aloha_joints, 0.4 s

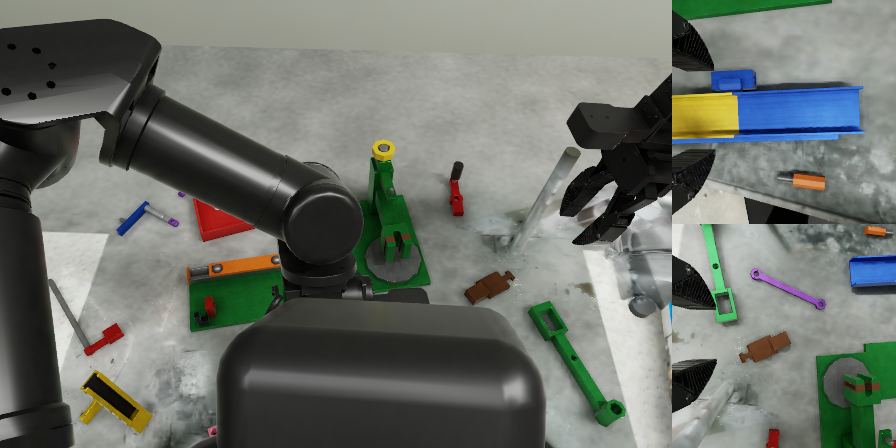R joints -91 -72 84 -106 -15 25 86, 441 -311 211, -4 25 -97, 99 16 0, 44. L joints -117 16 -118 -122 140 59 40, 248 63 108, 4 9 -100, -98 -19 -6, 72. Camera -20 18 833, 59 2 -81, 4 -100 0
[-2.045, 0.284, -2.065, -2.137, 2.450, 1.036, 0.697, 0.68, -1.591, -1.251, 1.460, -1.855, -0.261, 0.443, 1.503, 0.42]

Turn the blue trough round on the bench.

[-1.980, 0.293, -2.062, -2.131, 2.464, 1.017, 0.766, 0.69, -1.591, -1.251, 1.460, -1.855, -0.261, 0.443, 1.503, 0.43]
